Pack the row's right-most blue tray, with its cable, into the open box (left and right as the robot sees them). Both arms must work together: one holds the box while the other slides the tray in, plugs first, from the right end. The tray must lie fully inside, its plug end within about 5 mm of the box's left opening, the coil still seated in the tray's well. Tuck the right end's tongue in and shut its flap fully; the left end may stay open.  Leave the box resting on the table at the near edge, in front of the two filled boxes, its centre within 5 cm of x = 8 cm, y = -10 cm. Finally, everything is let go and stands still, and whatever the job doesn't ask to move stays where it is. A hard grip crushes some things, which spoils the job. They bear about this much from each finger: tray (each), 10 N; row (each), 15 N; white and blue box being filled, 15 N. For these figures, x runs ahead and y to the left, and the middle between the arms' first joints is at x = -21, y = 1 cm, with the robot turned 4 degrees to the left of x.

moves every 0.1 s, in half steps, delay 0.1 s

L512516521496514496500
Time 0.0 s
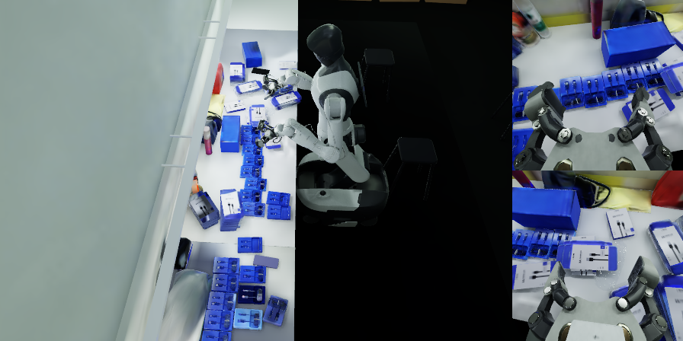C548 R502995887418557492492501600121e624990896 L491989765419556518521499598120e610976719

L525532544490530495500
L532540552487534493500
L532542550487534493500
L530540552487534493500
L530540552487534493500
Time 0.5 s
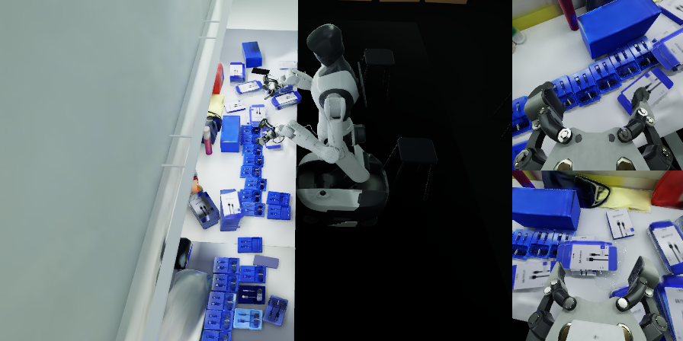C548 R502995887418557492492501600121e624990896 L498997776428562532545506589120e609974716

L530538552487536493500
L530540550488536495500
L528538550488534495500
L530538552487534493500
L528536550487534493500
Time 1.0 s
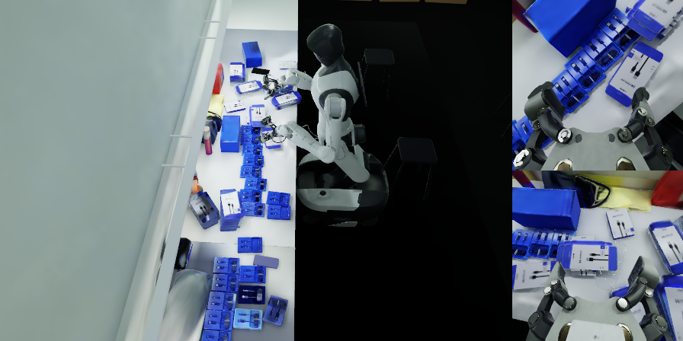C548 R502995887418557492492501600121e624990896 L506999790445570545571511569120e604973714

L528538550488534495500
L528540552488534495500
L530542552487534493500
L523548544489532493500
L518550535492528495500
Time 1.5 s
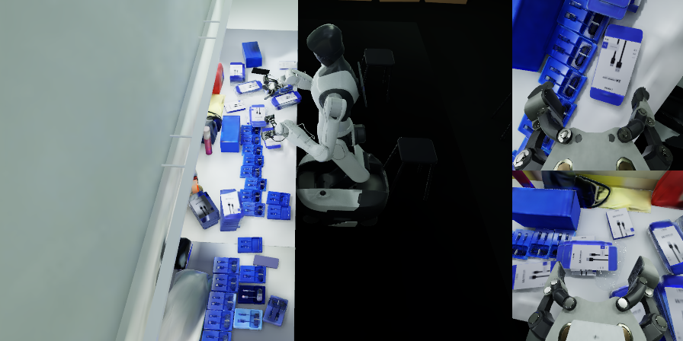C548 R502995887418557492492501600121e624990896 L514999803465578551589512543120e595973718

L512542525494522496500
L510534521494516496500
L507528516496512498500
L507524512496512498500
L505520510496510498500
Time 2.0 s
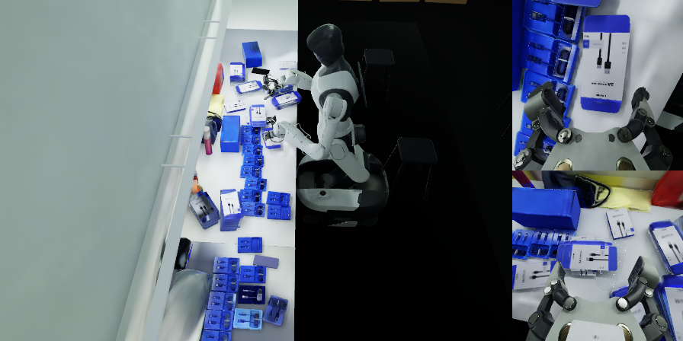C548 R502995887418557492492501600121e624990896 L517999808476582552596511527120e590975721

L501516510498506498500
L503514508500506500500
L502512506498506500500
L502512506498506498500
L503512508498506498500
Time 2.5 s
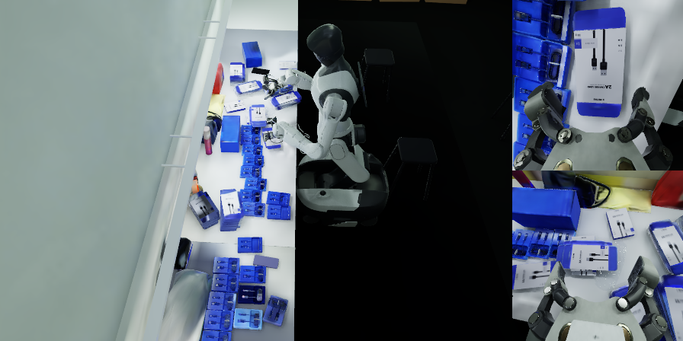C548 R502995887418557492492501600121e624990896 L518999810480583552597511521120e589975723

L500508504
hold
hold
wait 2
L500506502
L498512502
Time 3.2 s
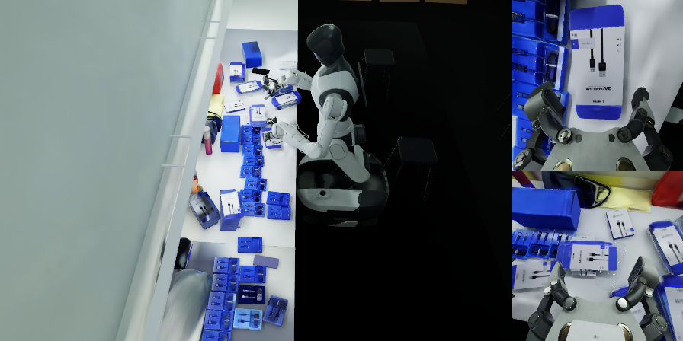C548 R502995887418557492492501600121e624990896 L518999811481584551598510519120e588975724

L500516500
L498516500
L500516500
L500514500500498500500
L500510500
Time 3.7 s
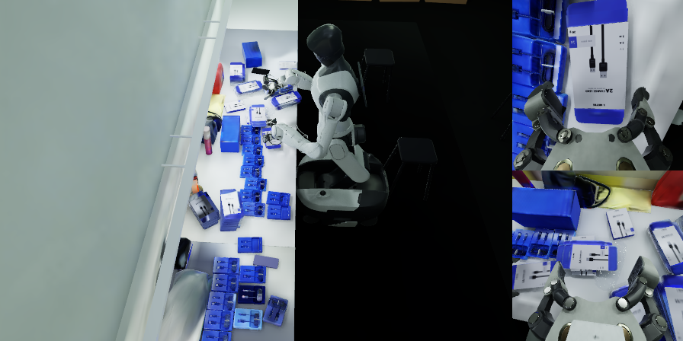C548 R502995887418557492492501600121e624990896 L518999811481584551598511519120e588976725

L502514500
L502516500
L502518498
L502518500
L504518500
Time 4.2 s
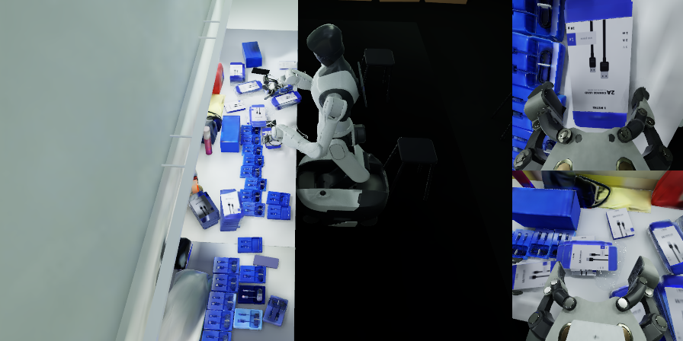C548 R502995887418557492492501600121e624990896 L517999811480584551597511519120e588976726

L504512500
L504506500
hold
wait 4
L500502500500500500495
L500500500500500500495
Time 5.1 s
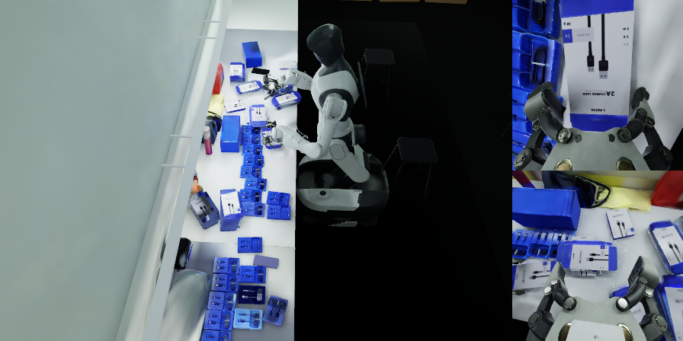C548 R502995887418557492492501600121e624990896 L518999811481584551598511519120e588976726

L500500500500500500494
L500500500500500500495
L500500500500500500495
L500500500500500500506
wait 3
R486512477508496497500 L500496500
R473524454514492495500 L500492500
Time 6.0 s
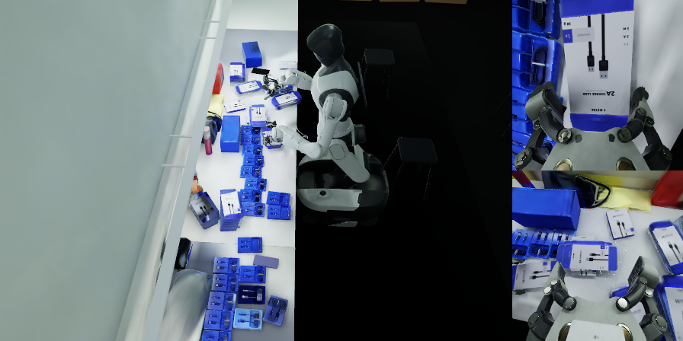C548 R501995887418557493491500600121e623990896 L518999811481584551598511519119e588976726

R472522450512490495500 L498492498
R472522450512490495500 L517496483500508500500
R468528446514490493500 L536498467500516500500
R473522452512492493500 L534500468500514500500
R473520452512492495500 L532500468500514502500
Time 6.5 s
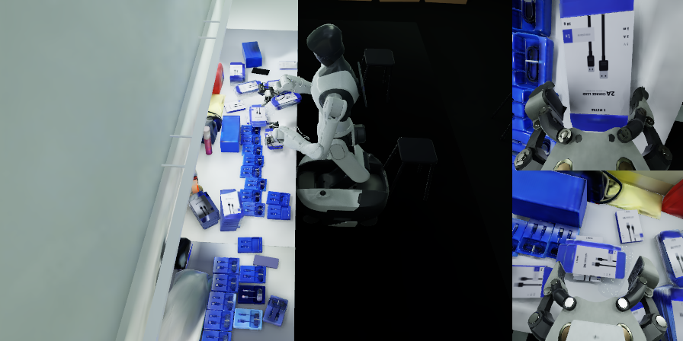C548 R494999875422563494483489598121e614991895 L522999808485584553599510513119e590974721

R468524446514490495500 L538498463500516502500
R474524450512490495500 L532500466498514500500e501468458
R473522452512490495500 L523500462498512500500e493464458
R468526446516490493500 L519498455498514500500
R473520452512490495500 L515498459498512500500
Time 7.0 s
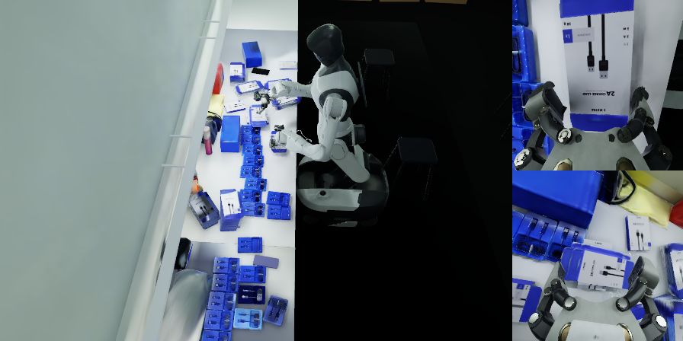C548 R488999864426567496475478594121e604990891 L530999800491583554599510500119e591968712

R473520452512490495500 L509498455500510502500
R468530450516490495500 L508498447500512500500e493456460
R473522452514490495500 L504502450498510500500e488456467
R477530459512492495500 L503500450498510502500
R478538465512492495500 L506498449498512500500
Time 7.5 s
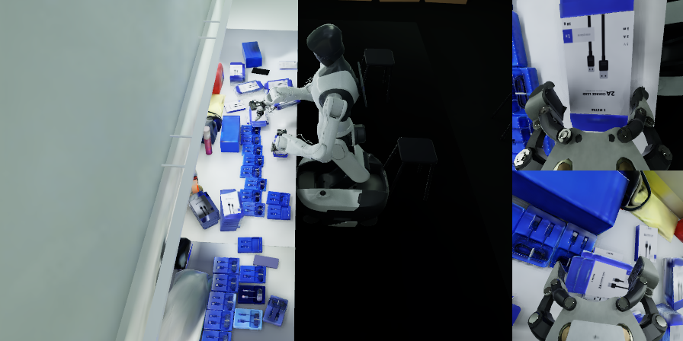C548 R481999852429570498467469589121e594988885 L533999789496583555599511491119e591959704

R482540465512492495500 L504500450498510500500
R484532477510494497500 L498500472e487470485
R489528483506494498500 L499504488e481476489
R493524488506496498500 L498502496
R493518490 L498500496
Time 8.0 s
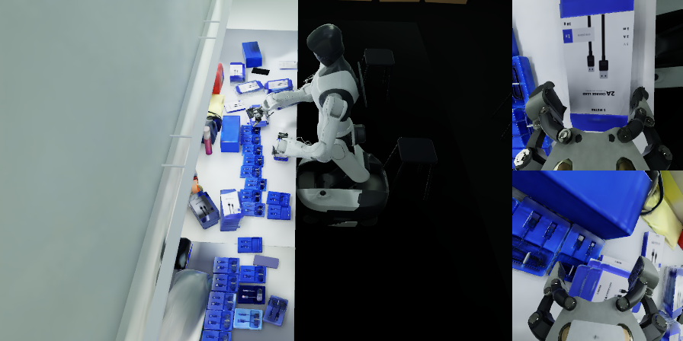C548 R477999847431573500461463584121e589986882 L535999782499583555598511485119e590953700

R495514490504498498500 L496500496
R496512494 L496500496
R495512492502498500500 L496500498e486486497
R495512492502496500500 L496500498e482484497
R496512494504498498500 L498502496
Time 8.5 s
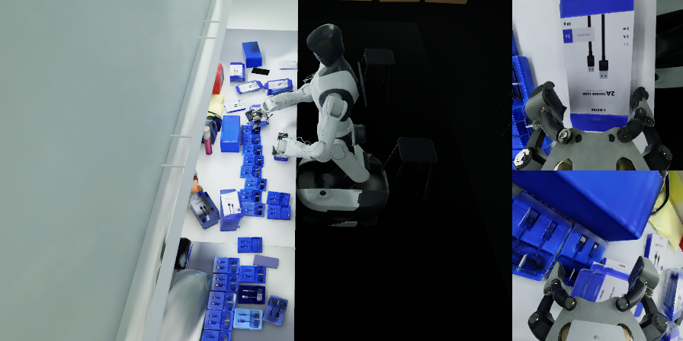C548 R476999845432574501459461583121e587986880 L535999781499583555598511485119e588952700

R498506494
R500502494
hold
hold
hold
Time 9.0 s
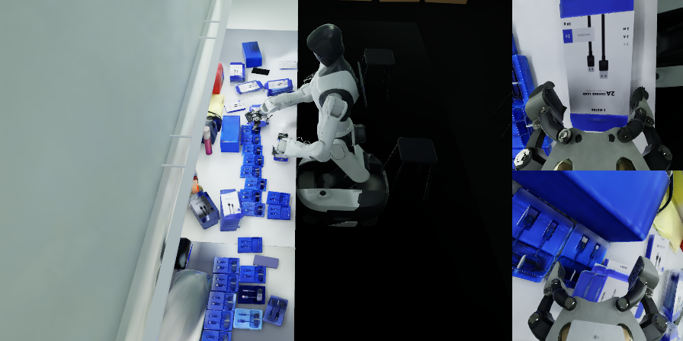C548 R475999844433574502458460582121e586985880 L534999781499584555598511485119e588951700

hold
hold
hold
hold
R500516502
R502534502
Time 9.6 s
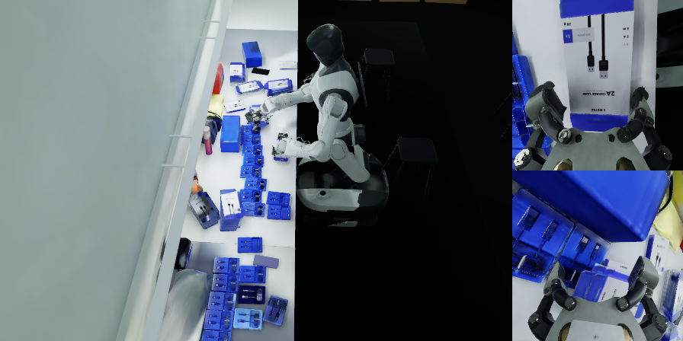C548 R475999844433574502458460582121e586985879 L534999781499584555598511485119e587951700

R504538502
R504532502
R502524500
R502524500
R518516499
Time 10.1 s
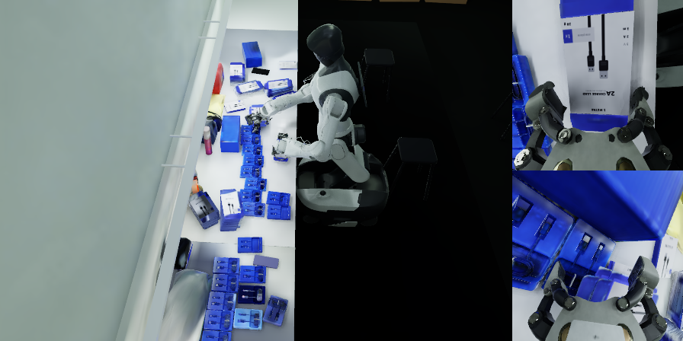C548 R475999844433574502459460582121e587986879 L534999781499584555598511485119e587951700

R534508500
R548504499
R556504500
R562504500
R562504500
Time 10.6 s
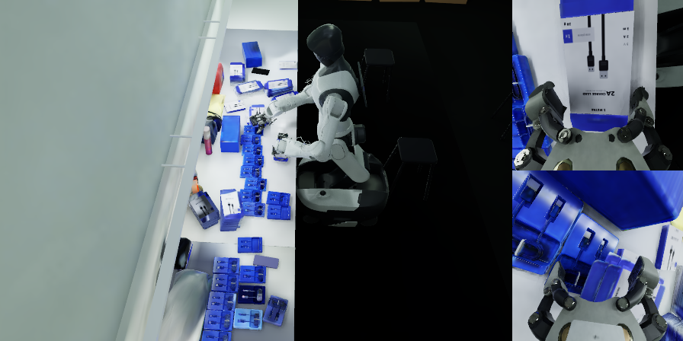C548 R485999844433574502459460582121e594988881 L534999781499584555598511485119e587951700

R564506500
R564506500
R564504502
R562504502
R564504502500496500500
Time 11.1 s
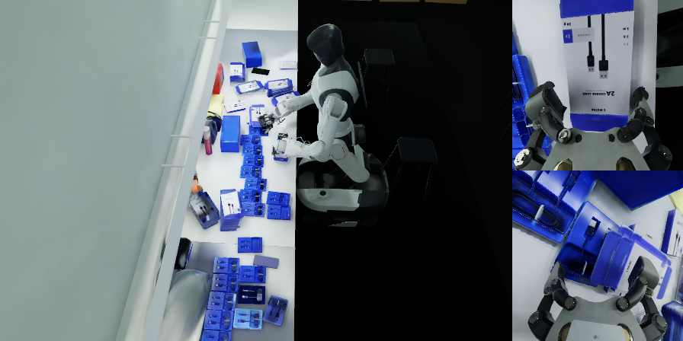C548 R499999843432574502459460582121e607991886 L534999781499584555598511485119e587951700

R564504502500492500500
R565504506500492500500
R563504506500492500500
R564504504500492498500
R564504504500494498500
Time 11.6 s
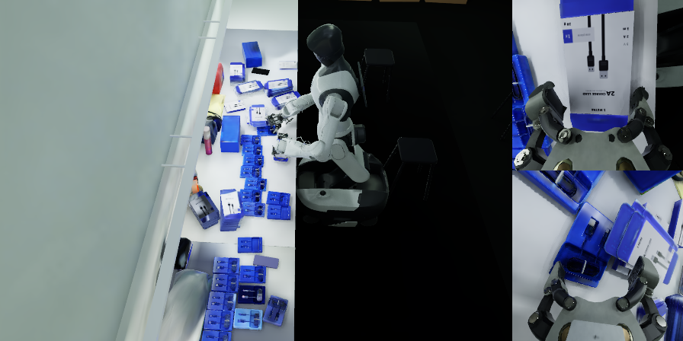C548 R514999844432573498454460580121e619991892 L534999781499584555598511485119e587951700

R562502504500494500500
R560504504500494500500
R540504503
R514484501
R498462500
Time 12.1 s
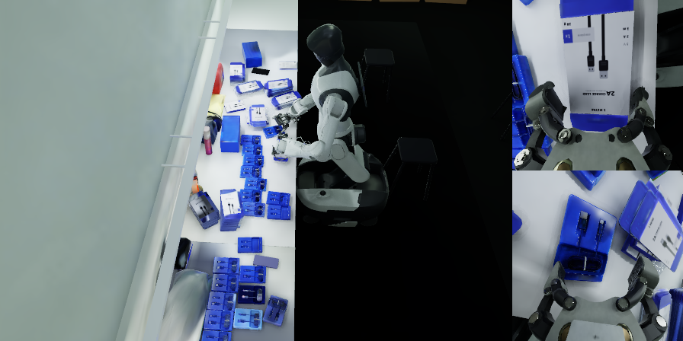C548 R527999845433574495451461578121e628990898 L534999781499584555598511485119e587951700

R498470498493510492500
R502488498489520483500
R504500496485526479500
R502502496483528479500
R506506498485528479500
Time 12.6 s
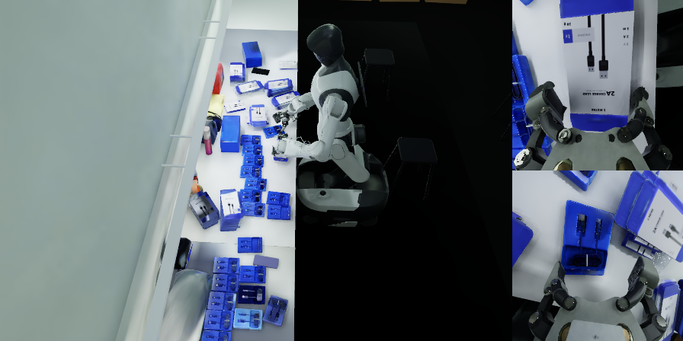C548 R528999844442581498459473587121e626991891 L534999781499584555598511485119e587951700

R504506496485528479500
R506506496485526479500e494504440
R504506496485528479500e496502438
R508508495484528477500
R508508497484528477500
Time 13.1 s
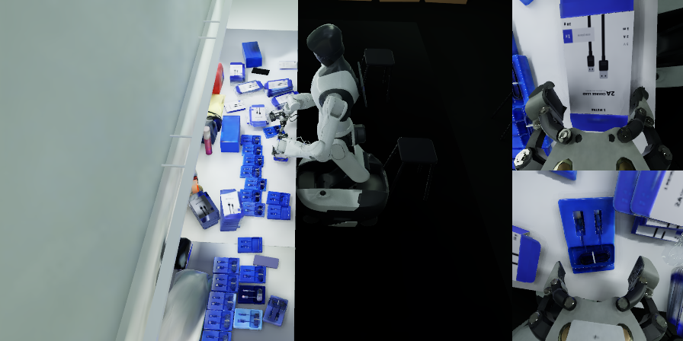C548 R530999843458591498478492597121e624992878 L534999781499584555598511485119e587951700

R502502500489516489500
R498500500496504498500e503498484
Re505498490
hold
hold
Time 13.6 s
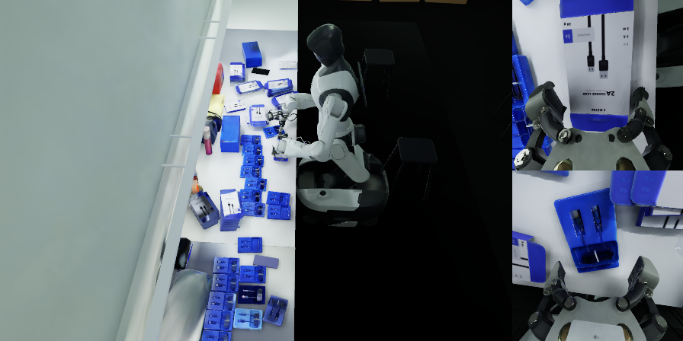C548 R530999842465594496487499599121e622992873 L534999781499584555598511485119e587951700

hold
R498504498500494500500
R494508494500486500500
R492510495502484498500
R492510497502484500500e492500495
R492508495500486500500e497500490
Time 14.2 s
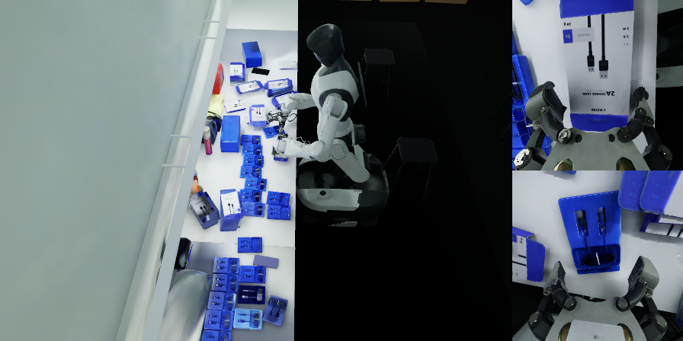C548 R529999841465594493478499597121e621992874 L534999781499584555598511485119e587951700

R498510496500494498500
R498512498500496500500
R498514496
R500516498500496500500
R500516500
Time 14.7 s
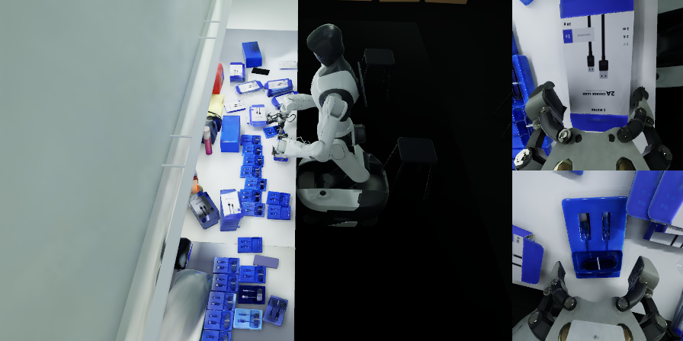C548 R528999840465593491472499596121e621992873 L534999781499584555598511485119e587951700

R500516502e505498488
R500516502e507498483
R504516498
R502516500
R502516500
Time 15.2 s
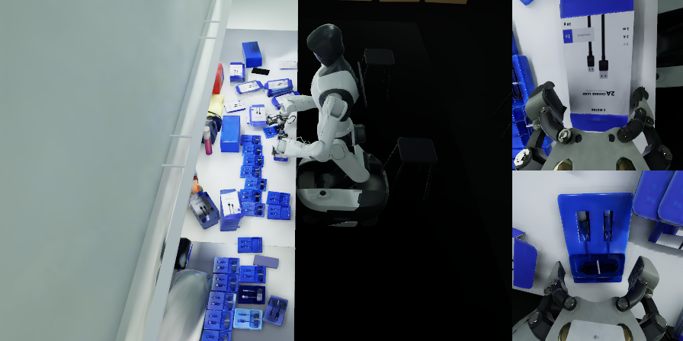C548 R528999840466593491471499596121e622992871 L534999781499584555598511485119e587951700

R502512500
R502506500
hold
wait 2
R500502500500500498495
R500502500500500498495
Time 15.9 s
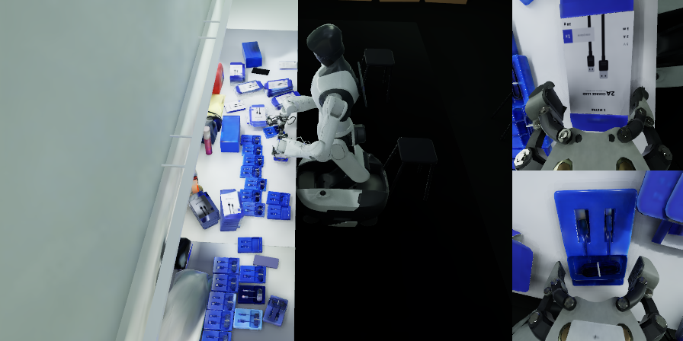C548 R528999840466594491471498596120e622992871 L534999781499584555598511485119e587951700

R498498500500500500495
R500498500500500500495
R500500500500500500495
R500500500500500500495
R500500500500500500495
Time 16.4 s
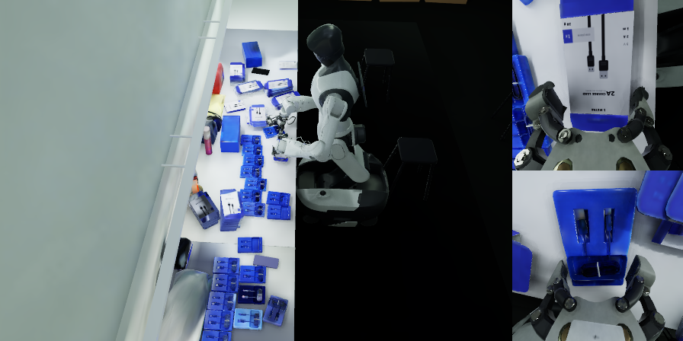C548 R528999840466594491471499596112e622992871 L534999781499584555598511485119e587951700

R500500500500500500495
hold
hold
R500500500500500500508
hold
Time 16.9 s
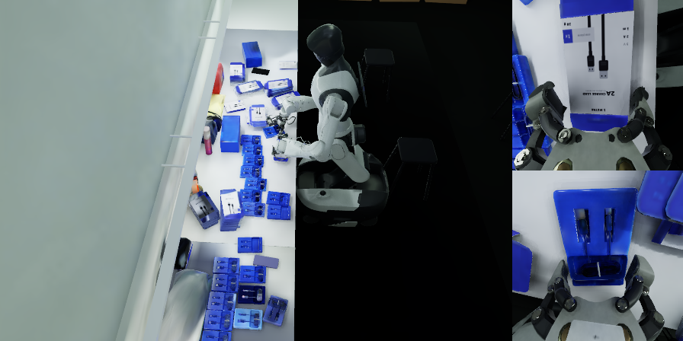C548 R528999840466594491471499596110e622992871 L534999781499584555598511485119e587951700

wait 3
R500498500
R500496502
R519496509500488500500
R537496515500476500500
R539502515502468500500
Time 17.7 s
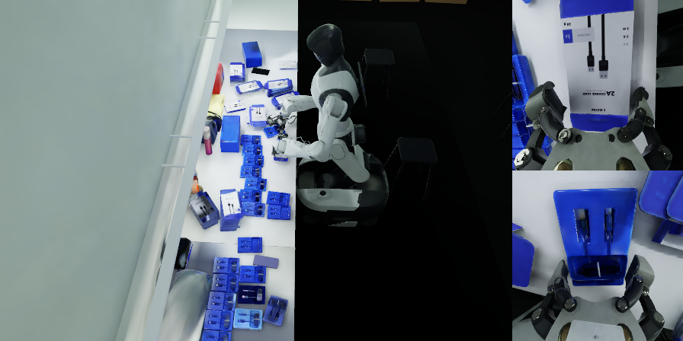C548 R530999841467594489465499594110e623992873 L534999781499584555598511485119e587951700

R528502506500464500500
R520500501500462500500e506500530
R518500501502464500500e502500528
R518500499500464500500
R516500499500462502500
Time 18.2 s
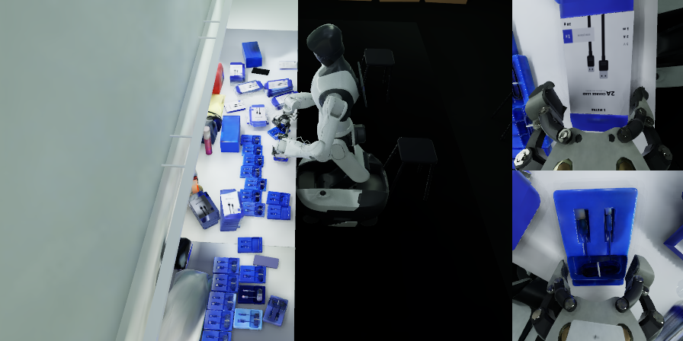C548 R537999841473594478437500577110e626992882 L534999781499584555598511485119e587951700

R514498499502464502500
R516498499502464500500
R516498497500462500500
R514500499500462502500e476494552
R512500493502462502500e466492555
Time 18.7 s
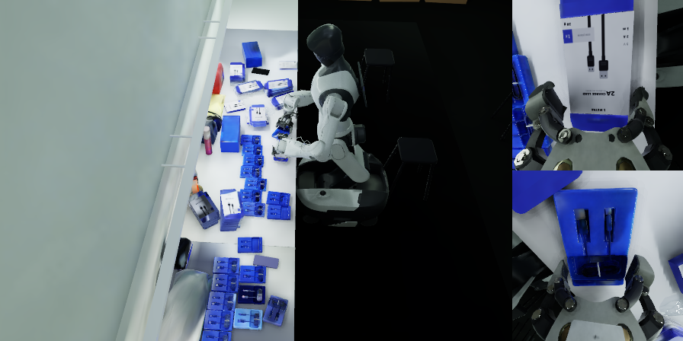C548 R541999840481593470414500552110e623992890 L534999781499584555598511485119e587951700

R509502489502462502500
R505500484502464500500
R503502484502468500500e449488540
R499500488500478500500e449484546
R496502496504488502500
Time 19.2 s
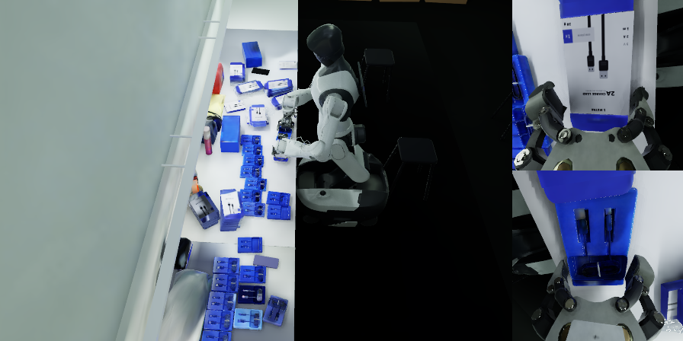C548 R543999835491593465403499523110e614990899 L534999781499584555598511485119e587951700

R495500490502494502500
R499500486500494500500e467488520
R497500486e460484527
R494500496502496502500
hold
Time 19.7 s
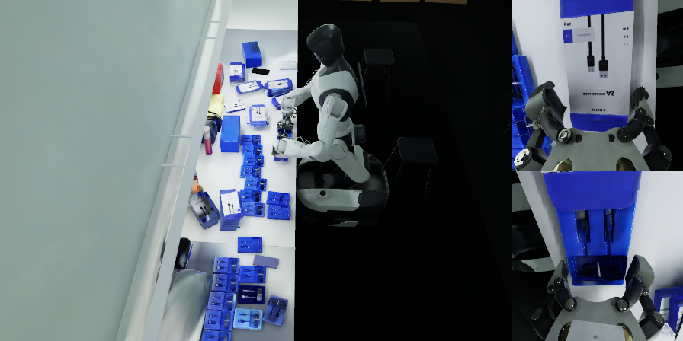C548 R542999832493593465402499517110e607987904 L534999781499584555598511485119e587951700

hold
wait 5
R500502494
R499502490
R499500486e480494505
R497498484e475492510
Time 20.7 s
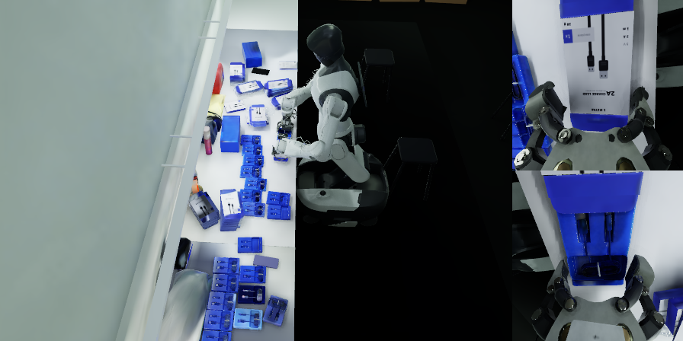C548 R542999831493594465401499517110e605987904 L534999781499584555598511485119e587951700

R495500488
R497500490
R499498486
R497498484e480494501
R497498486e476492506
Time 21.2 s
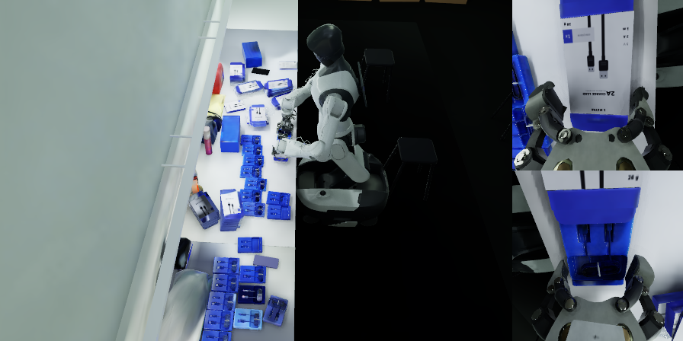C548 R542999828493594465401499517110e602986905 L534999781499584555598511485119e587951700

R495500490
R497500488
R499500486
R497498486e482494499
R497500484e478492502
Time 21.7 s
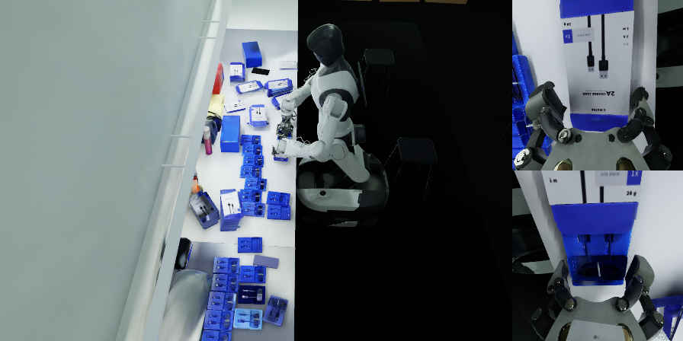C548 R542999825493594465401499517110e599985904 L534999781499584555598511485119e587951700

R495498488
R497500488
R499498484
R499498486
R497498486e480492499
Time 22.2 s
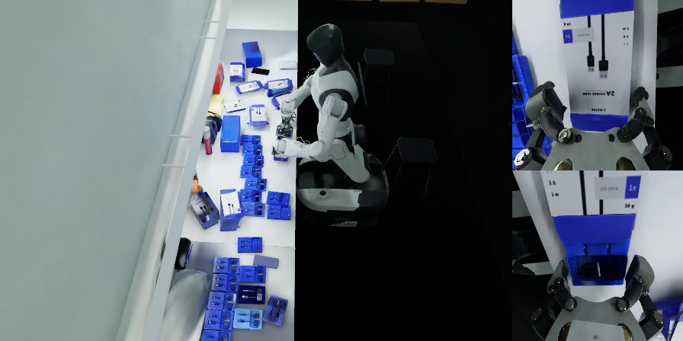C548 R541999823493594466401498517110e595984904 L534999781499584555598511485119e587951700

R497498480e476490500
R500500500500500500500
R500500500
hold
hold
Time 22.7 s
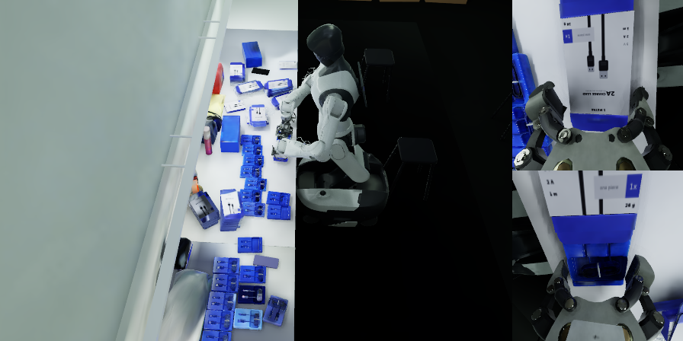C548 R541999822493594467401498517110e593983904 L534999781499584555598511485119e587951700

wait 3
R501498492
R501498486
R501496484
R500500500500500500500
R500500500
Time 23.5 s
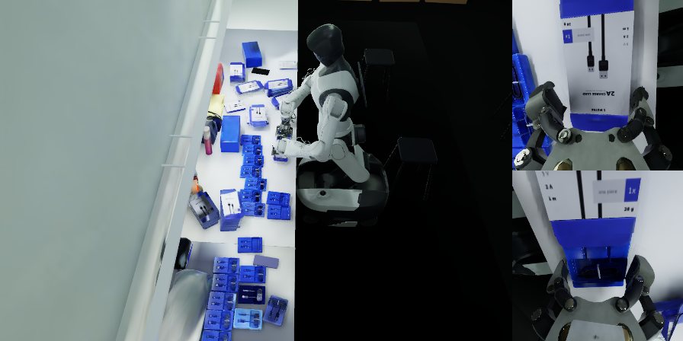C548 R540999821493594468402498518111e592983903 L534999781499584555598511485118e587951700

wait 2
R500500504
R503498508
R503498510
R501498508
R500498506e489490513
R500498504e489490511
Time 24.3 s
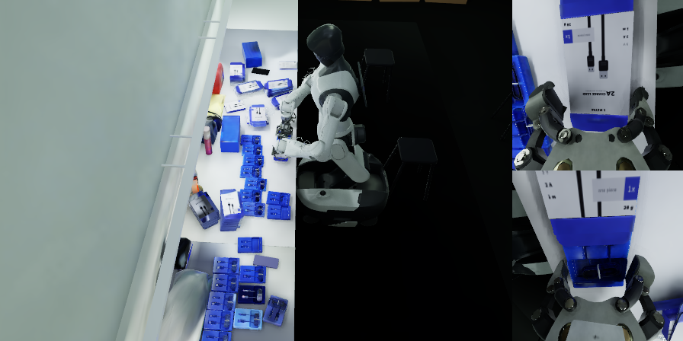C548 R541999822493594467402499518111e593983904 L534999781499583555598511485118e587951700

R496498506
R498500502
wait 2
R500500496
R497500490
R497500486
R497498484
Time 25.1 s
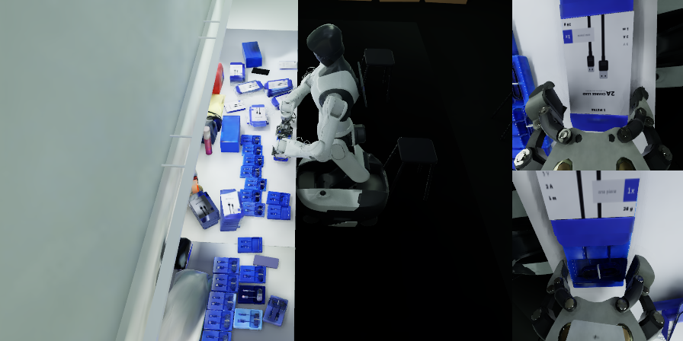C548 R540999822493594467402498517111e591982905 L534999781499583555598511485118e587951700

R497500484e480492495
R497500484e478490496
R497500486
R497500484
R499500488
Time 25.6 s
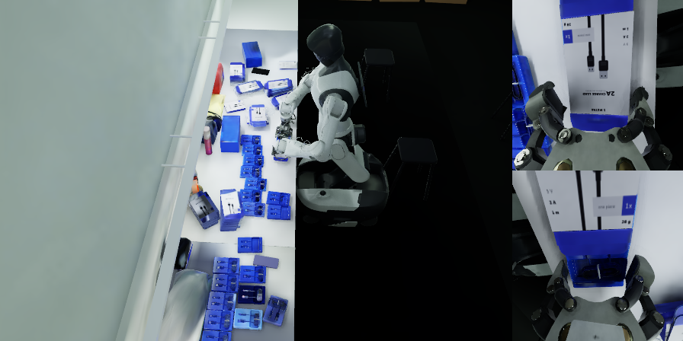C548 R540999818493594467402498517111e588981903 L534999781499583555598511485118e587951700

R497500490
R497500488e482492497
R497500490e482492499
R498500496
hold
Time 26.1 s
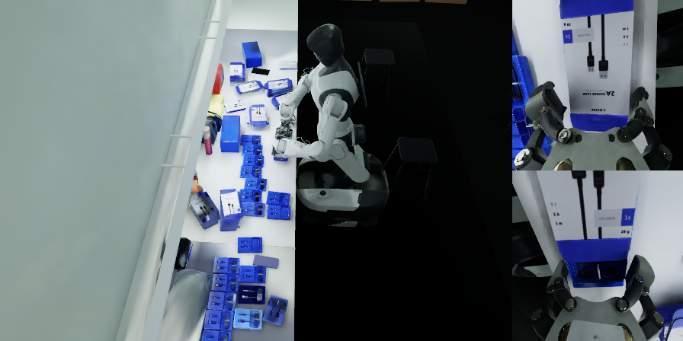C548 R540999816493594467402498517110e585981902 L534999781499583555598511485118e587951700

hold
hold
R500498500500500500514
R500498500500500500510
R500480504498496504507
R501464510497490510500
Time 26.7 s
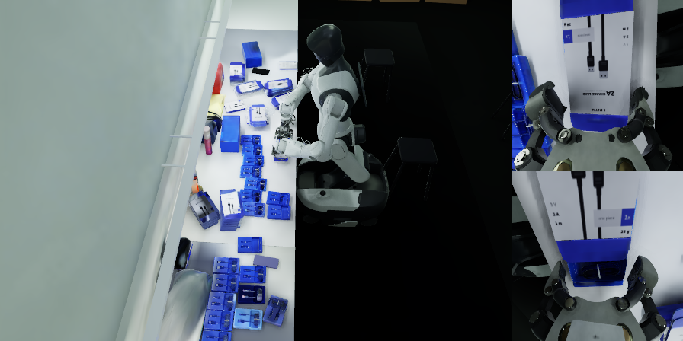C548 R540999816492594467401498517119e585980903 L534999781499583555598511485118e587951700

R497464514493482519500
R493472515490478525500e506476554
R497478516490474527500e508474556
R497480518492474527500
R497480516492474525500
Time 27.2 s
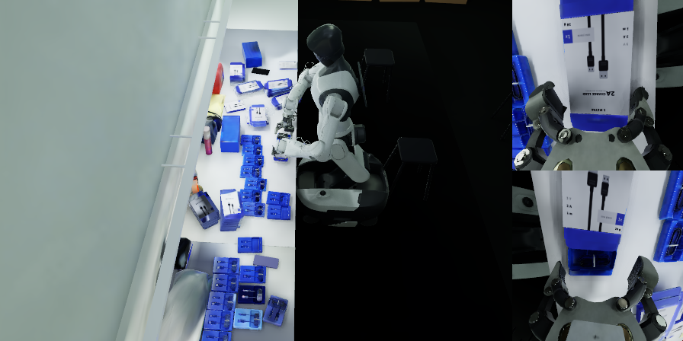C548 R538999818481588457402479500119e587976913 L534999781499583555598511485118e587951700

R497480514490474525500
R497482514490474527500
R501484516492474527500
R503488514492474527500
R503488514490474525500
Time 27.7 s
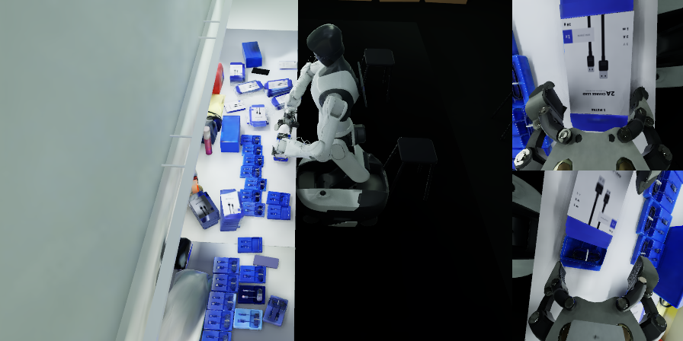C548 R537999820473578443413455481119e591970924 L534999781499583555598511485118e587951700

R503490514492476525500
R501490514492476527500
R505492510490476525500
R503494514492476525500
R503496516492476527500
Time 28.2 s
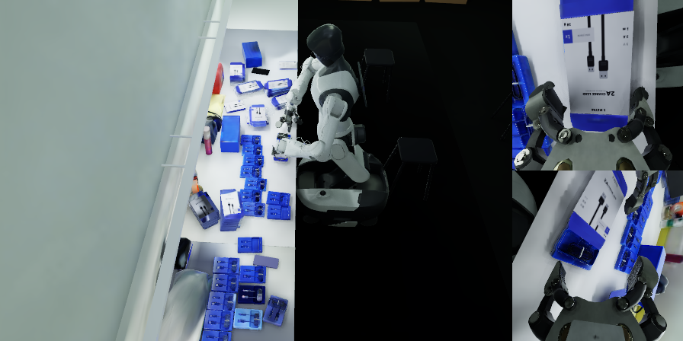C548 R538999822470564429432434469119e594964932 L534999781499583555598511485118e587951700

R501494514492476527500
R503496514492476525500
R501496514492474525500
R505500514492476525500
R503500512492476527500
